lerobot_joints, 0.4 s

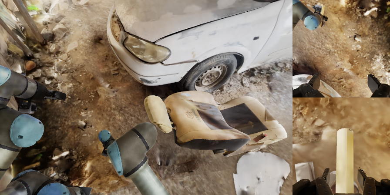R joints 136 -26 88 -154 -93 61, 382 229 -65, 5 -2 -100, 25 97 -1, 55. L joints 73 -127 113 -103 -82 -14, 372 395 605, 47 2 -88, 0 100 2, 88. Camera -51 -57 1171, 63 4 -78, 7 -100 0
{"right_j1.pos": 135.5, "right_j2.pos": -25.9, "right_j3.pos": 88.0, "right_j4.pos": -153.7, "right_j5.pos": -93.3, "right_j6.pos": 60.6, "right_grip.pos": 63, "left_j1.pos": 72.7, "left_j2.pos": -126.6, "left_j3.pos": 113.0, "left_j4.pos": -103.3, "left_j5.pos": -81.5, "left_j6.pos": -14.0, "left_grip.pos": 100}

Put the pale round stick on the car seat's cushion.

{"right_j1.pos": 135.4, "right_j2.pos": -25.2, "right_j3.pos": 87.8, "right_j4.pos": -154.1, "right_j5.pos": -93.3, "right_j6.pos": 60.4, "right_grip.pos": 64, "left_j1.pos": 72.7, "left_j2.pos": -126.6, "left_j3.pos": 113.0, "left_j4.pos": -103.3, "left_j5.pos": -81.5, "left_j6.pos": -14.0, "left_grip.pos": 100}
